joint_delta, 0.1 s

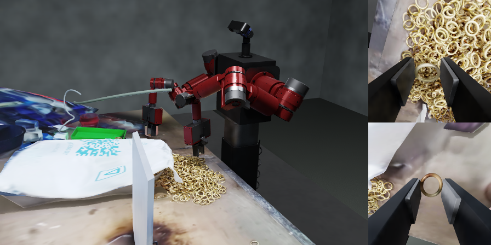R joints 161 -99 33 61 54 -98 -135, 470 -155 98, 10 15 -98, 23 -96 -13, 28. L joints -31 81 42 -90 53 -64 -1, 341 216 123, -4 7 -100, 85 53 0, 32. Camera 942 1678 847, -32 -88 -34, -94 34 0

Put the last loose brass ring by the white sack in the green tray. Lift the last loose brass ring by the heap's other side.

R497527554474453516435495 L518601485610448464514489
